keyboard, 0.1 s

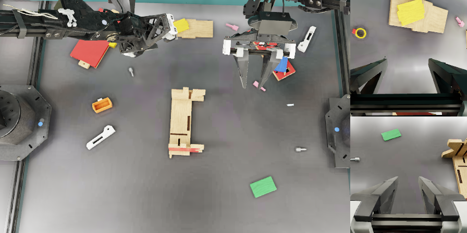R 170 671 252, -6 50 -87, -100 -2 6, 29. L -41 736 397, 48 82 30, 84 -54 12, 60. Camera 812, -1 97 25, 100 1 0

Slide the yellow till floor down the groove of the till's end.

R> d1 s1 L> d4 f3 w7 k5 q8
